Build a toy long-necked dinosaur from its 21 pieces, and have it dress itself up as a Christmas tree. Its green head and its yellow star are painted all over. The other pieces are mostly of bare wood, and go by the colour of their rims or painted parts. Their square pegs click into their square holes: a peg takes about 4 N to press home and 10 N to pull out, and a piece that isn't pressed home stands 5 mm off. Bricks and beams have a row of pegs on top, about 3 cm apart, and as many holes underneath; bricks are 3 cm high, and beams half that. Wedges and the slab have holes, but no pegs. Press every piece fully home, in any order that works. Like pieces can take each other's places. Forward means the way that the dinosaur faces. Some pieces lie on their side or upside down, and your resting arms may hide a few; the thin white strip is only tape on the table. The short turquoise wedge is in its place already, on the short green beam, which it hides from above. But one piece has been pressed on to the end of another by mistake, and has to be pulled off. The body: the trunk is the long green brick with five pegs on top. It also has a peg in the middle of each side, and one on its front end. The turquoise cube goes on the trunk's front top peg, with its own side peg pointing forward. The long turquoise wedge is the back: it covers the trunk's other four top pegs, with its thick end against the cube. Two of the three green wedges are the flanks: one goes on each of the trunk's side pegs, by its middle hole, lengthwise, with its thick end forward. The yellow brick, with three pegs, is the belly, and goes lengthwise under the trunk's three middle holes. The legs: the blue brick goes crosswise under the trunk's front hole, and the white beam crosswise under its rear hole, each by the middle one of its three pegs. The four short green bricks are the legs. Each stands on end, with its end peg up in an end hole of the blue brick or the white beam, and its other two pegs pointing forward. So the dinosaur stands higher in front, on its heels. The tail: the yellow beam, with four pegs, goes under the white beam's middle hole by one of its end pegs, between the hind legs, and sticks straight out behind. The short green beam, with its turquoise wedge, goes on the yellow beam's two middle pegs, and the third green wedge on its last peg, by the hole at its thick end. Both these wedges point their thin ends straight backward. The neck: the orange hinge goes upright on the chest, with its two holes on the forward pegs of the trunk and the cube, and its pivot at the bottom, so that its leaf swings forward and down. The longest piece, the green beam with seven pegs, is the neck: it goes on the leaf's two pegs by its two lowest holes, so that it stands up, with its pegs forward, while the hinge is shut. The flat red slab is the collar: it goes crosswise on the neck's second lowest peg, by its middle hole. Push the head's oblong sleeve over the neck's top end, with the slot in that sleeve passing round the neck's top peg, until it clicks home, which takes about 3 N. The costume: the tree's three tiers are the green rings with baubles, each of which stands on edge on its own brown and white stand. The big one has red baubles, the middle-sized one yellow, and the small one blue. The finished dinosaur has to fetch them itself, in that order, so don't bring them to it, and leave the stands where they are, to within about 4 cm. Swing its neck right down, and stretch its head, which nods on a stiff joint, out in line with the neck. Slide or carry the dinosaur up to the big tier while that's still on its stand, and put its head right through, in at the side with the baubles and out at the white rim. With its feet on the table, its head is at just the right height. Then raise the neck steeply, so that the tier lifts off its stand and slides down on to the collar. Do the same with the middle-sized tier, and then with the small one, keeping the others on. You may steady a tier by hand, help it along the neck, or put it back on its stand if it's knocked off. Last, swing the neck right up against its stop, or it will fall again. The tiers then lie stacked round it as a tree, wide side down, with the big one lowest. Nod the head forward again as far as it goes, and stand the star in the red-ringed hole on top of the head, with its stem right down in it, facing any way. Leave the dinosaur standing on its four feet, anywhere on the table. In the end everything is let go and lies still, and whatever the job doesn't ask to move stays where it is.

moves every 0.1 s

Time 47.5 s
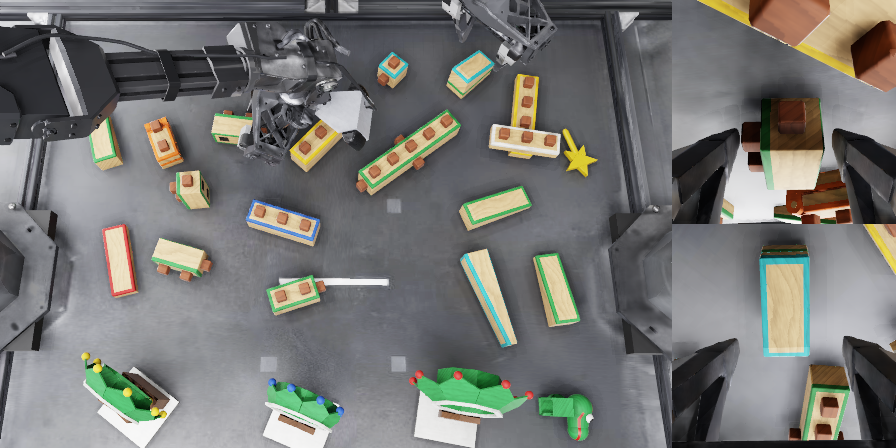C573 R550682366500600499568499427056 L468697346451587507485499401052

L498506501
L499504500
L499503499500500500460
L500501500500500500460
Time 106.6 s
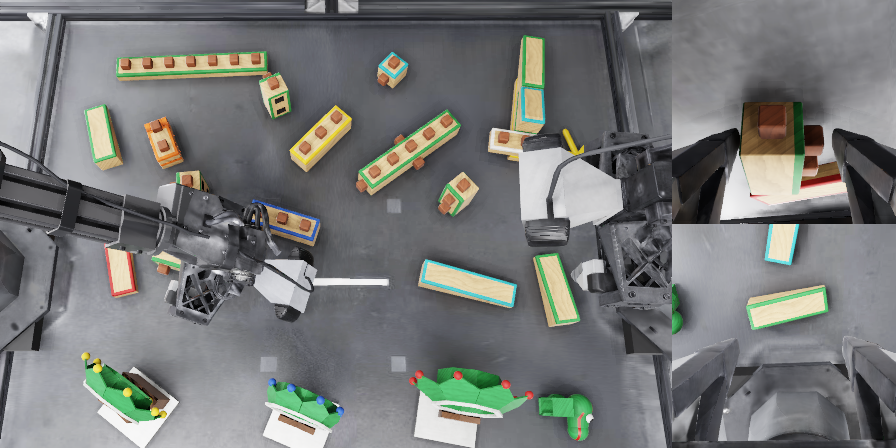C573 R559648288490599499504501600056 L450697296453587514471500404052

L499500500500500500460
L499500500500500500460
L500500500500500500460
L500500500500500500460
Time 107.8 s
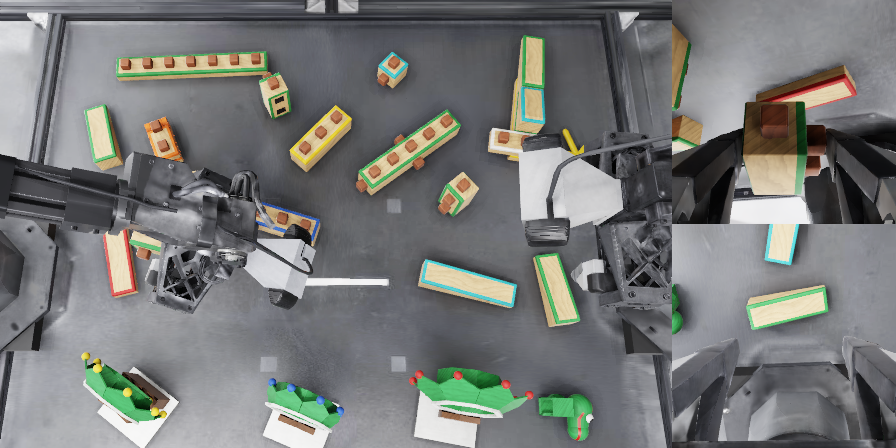C573 R559648288490599499504501600056 L450674297452587515472501404043

L519469512508498488490
L534482521514496479490
L546490528518495473490
L561491533520496465490
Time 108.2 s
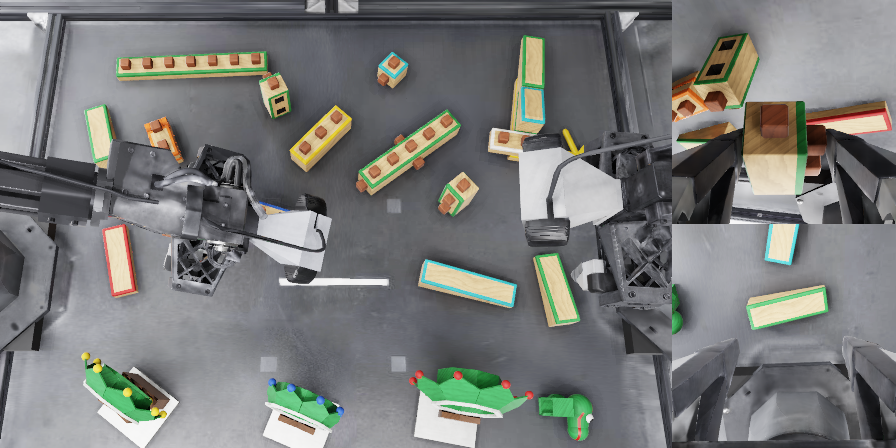C573 R559648288490599499504501600056 L461670304472592528481523405043

L569489536521497461490
L575481531518499458490
L577475526515501457490
L578467516511504456490
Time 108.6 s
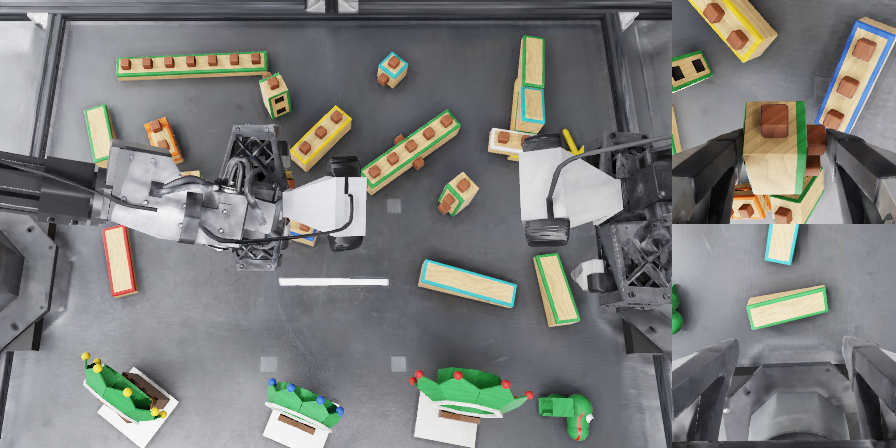C573 R559648288490599499504501600056 L484668314515588546502546411043

L578461508508507456490
L574456496504511458490
L571453487501515459490
L565452472497519462490
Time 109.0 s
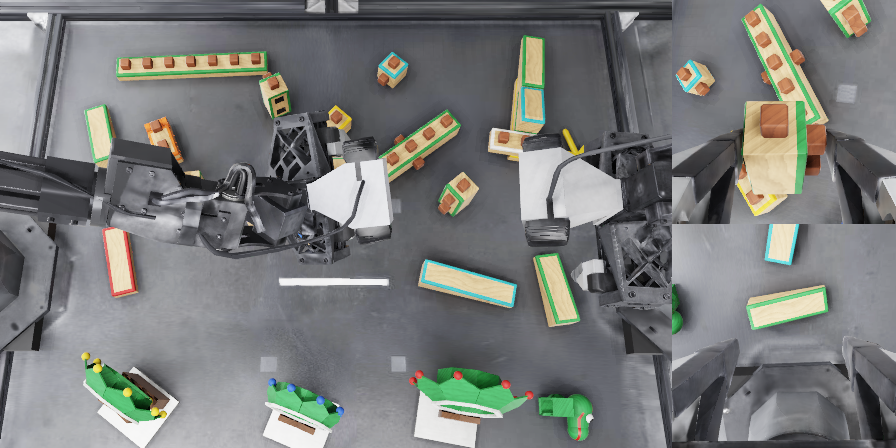C573 R559648288490599499504501600056 L509656312559568543515543411043

L559452461494522464490
L547456448490526470490
L537461438488530475490
L523469431486532482490
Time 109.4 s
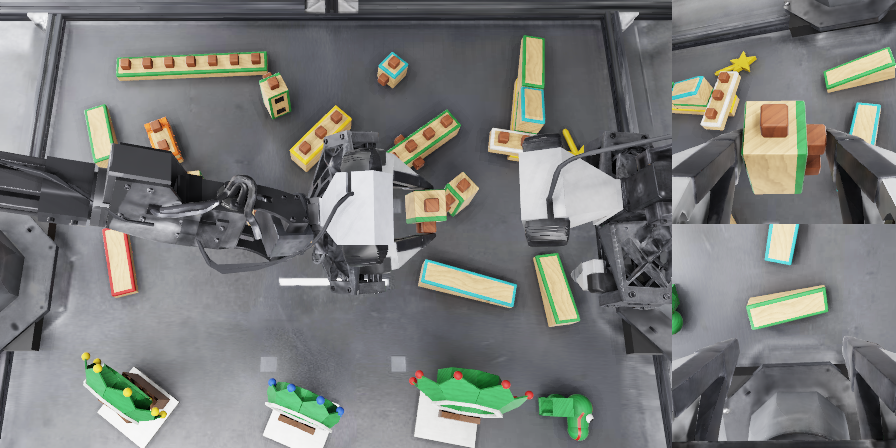C573 R559648288490599499504501600056 L525644295588547512500525403043

L512475429485533487490
L502484439486528494490
L496491449490524498490
L496494471497515499490
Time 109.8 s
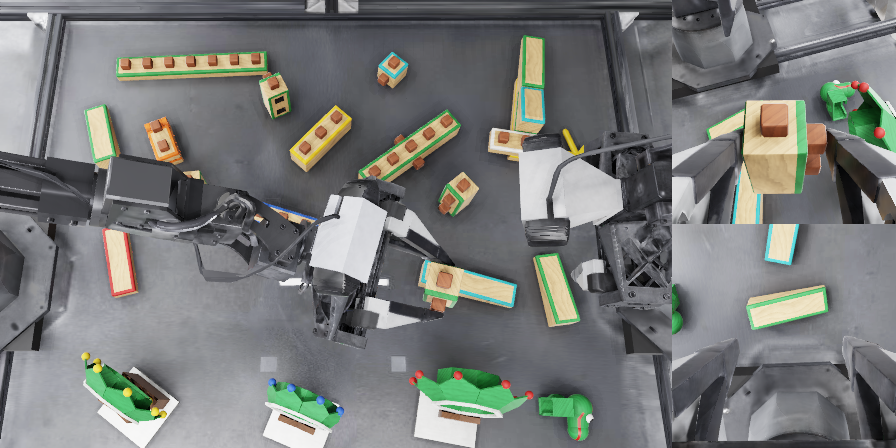C573 R559648288490599499504501600056 L525641275589540477471509405043

L499493487499507499490
L501495496
L502494498
L503494499
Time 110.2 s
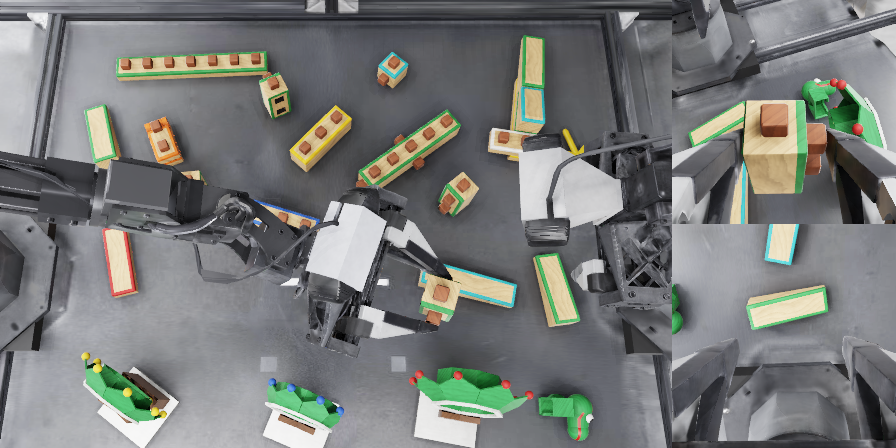C573 R559648288490599499504501600056 L524641273587540473467508406043

L503493500
L503492500
L503493500
L502496500
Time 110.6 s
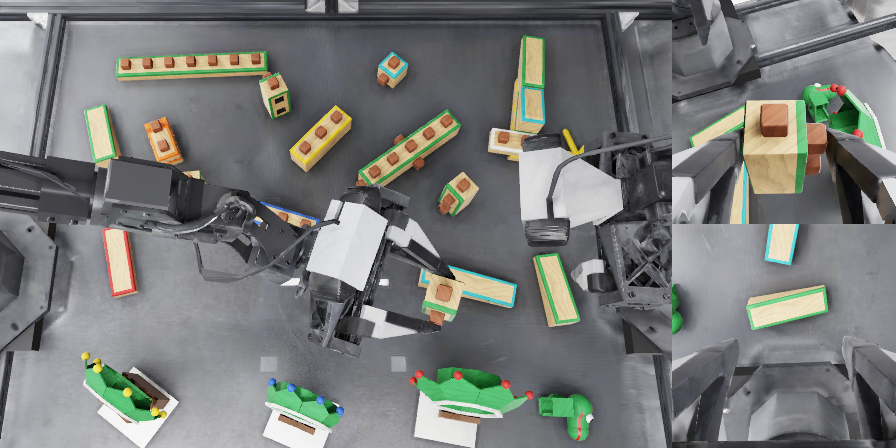C573 R559648288490599499504501600056 L525640273588539473467509406043

L501497500
hold
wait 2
L499505499498502501490
L497512498496505503490
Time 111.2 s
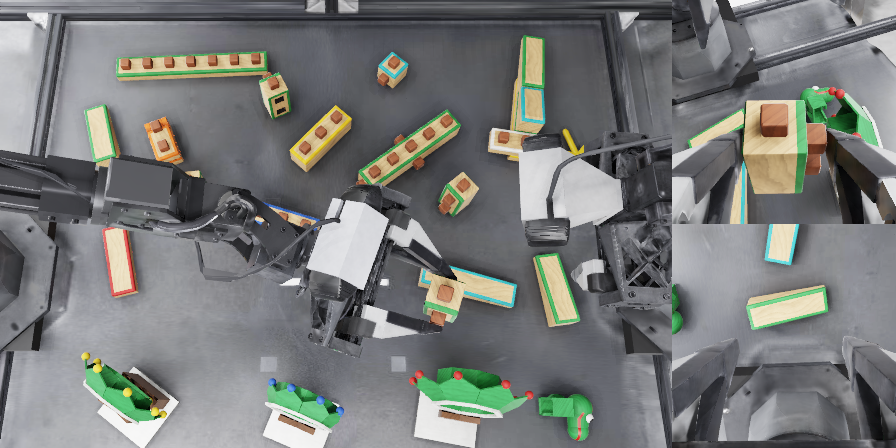C573 R559648288490599499504501600056 L525640273587539471466507406043

L499520511496503504490
L502528524497499505490
L504535543498493505490
L504540553499490506490
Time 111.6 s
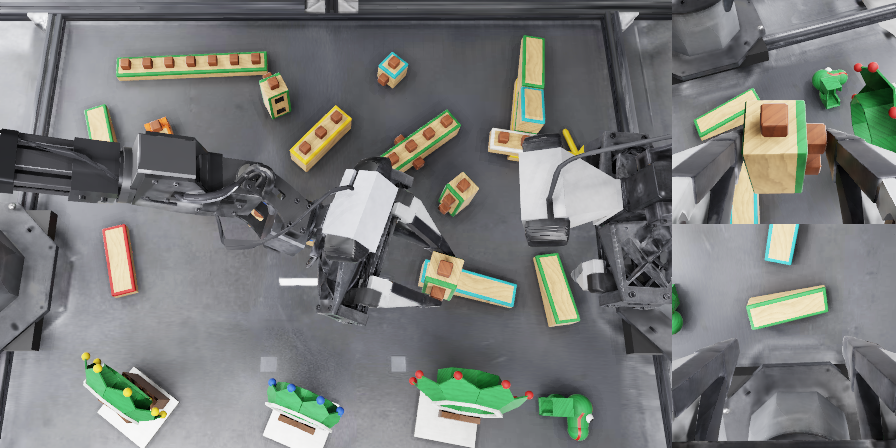C573 R559648288490599499504501600056 L527648283587542472468503405043

L501544558499488506490
L498545559499488506490
L495545548498491506490
L494544538498493505490
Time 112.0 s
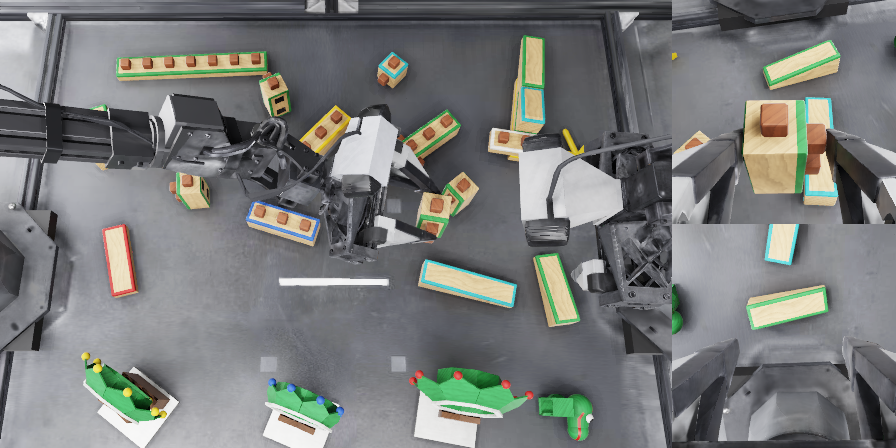C573 R559648288490599499504501600056 L528662303587547484481502402043

L495550521498496503490
L495557509498498502490
L495554503497498502490
L495548501497498502490
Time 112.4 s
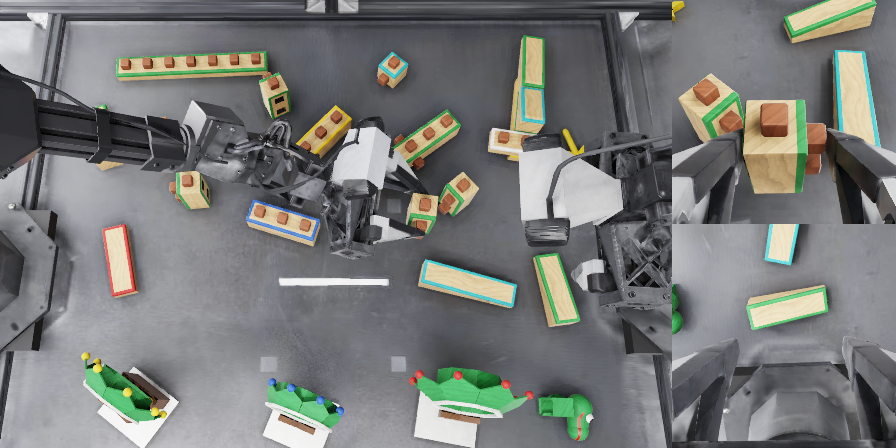C573 R559648288490599499504501600056 L527679307586548486483501401043

L495536501
L494527499
L494519499
L495516497
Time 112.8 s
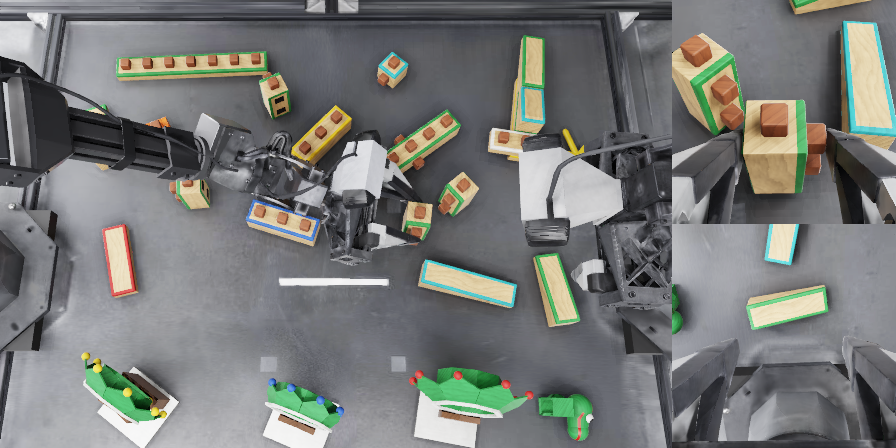C573 R559648288490599499504501600056 L527687307586549486484500401043

L495510497500500500514
L495507497500500500511
L495503497499500500510
L495505496
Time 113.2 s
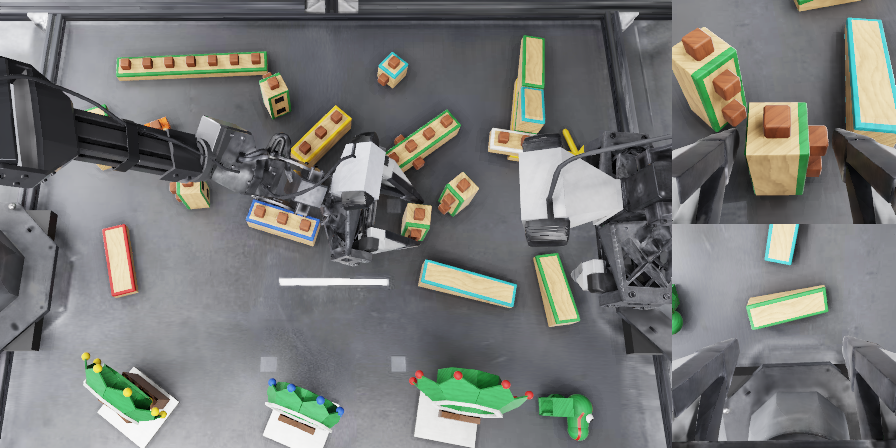C573 R559648288490599499504501600056 L527688308587548487485500401053

L495505497
L495505496
L484498498
L474488501
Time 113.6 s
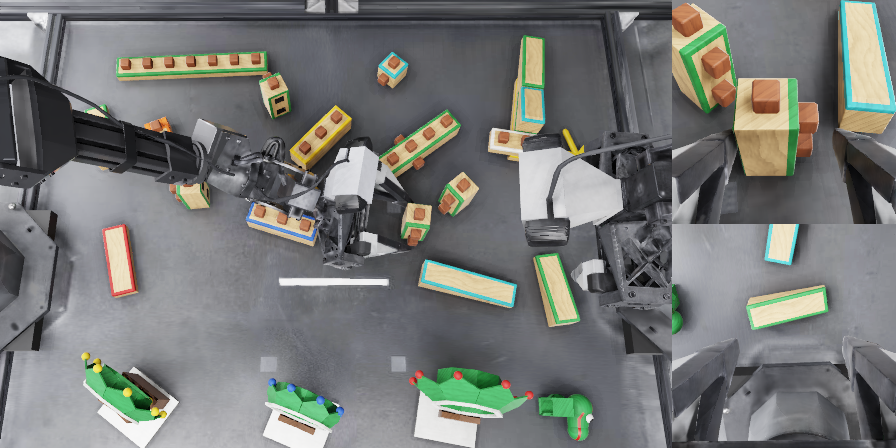C573 R559648288490599499504501600056 L523690307586550486485499401053

L465473511506497502500
L459465519511493504500
L450465523515490509500
L443468525517487514500
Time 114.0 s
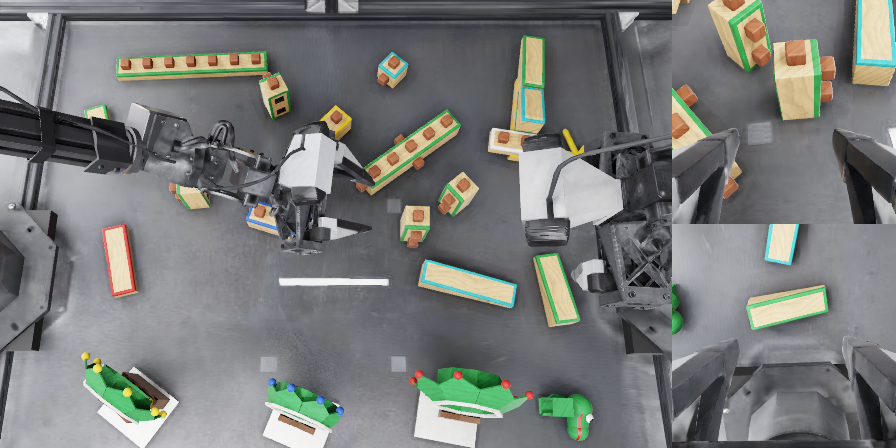C573 R559648288490599499504501600056 L508680313582557500492512401053

L437475521516488517500
L433481514514489518500
L434491507511492521500
L456497502506496516500
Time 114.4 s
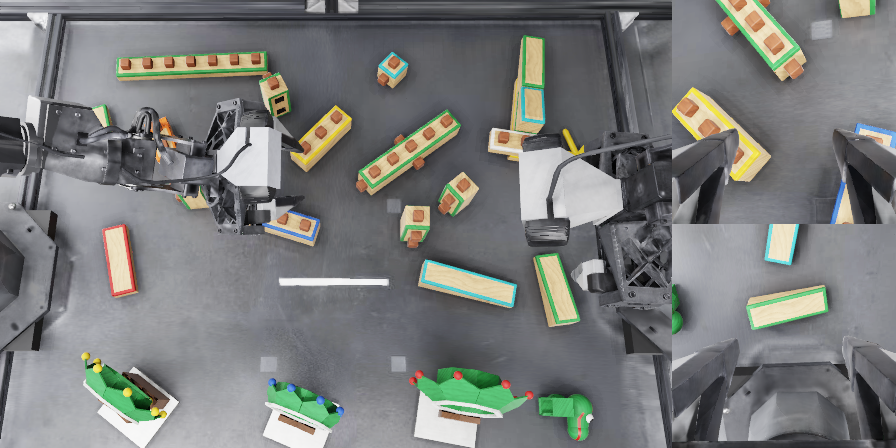C573 R559648288490599499504501600056 L487673320567571521499530404053

L452503500503495520500
L457509497499496527500
L463513496498499533500
L485514490493504534500
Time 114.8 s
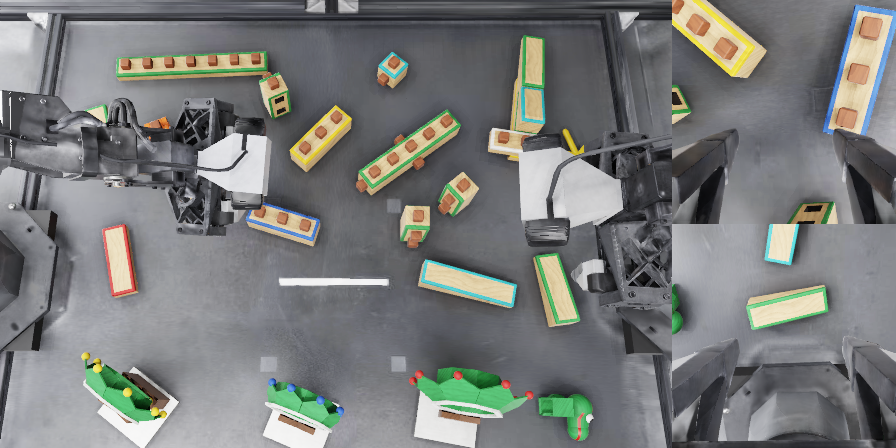C573 R559648288490599499504501600056 L473677320539589523491529405053

L501515486490507534500
L512515483487509530500
L517515481485510526500
L515511483487508519500
